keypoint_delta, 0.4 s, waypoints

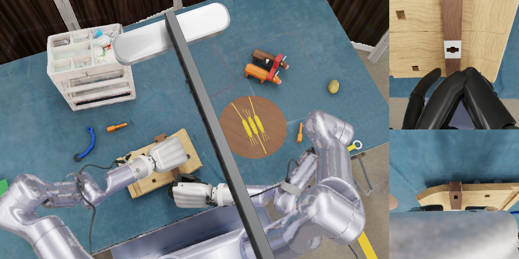R -38 1177 287, -23 81 55, -92 0 -38, 34, tips -14 96 116, -32 120 142, -31 74 86, -43 74 67, -58 71 57. L -66 1185 345, 8 99 -12, 91 -3 41, 36, tips 22 94 120, 45 120 143, 34 77 77, 47 83 63, 62 81 51. Camera 1262, 0 94 35, 100 0 0

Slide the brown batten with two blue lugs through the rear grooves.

R500500497495501496504500499t500500500i500500500m500500500 L496495504504500503492499497t500500500i500500500
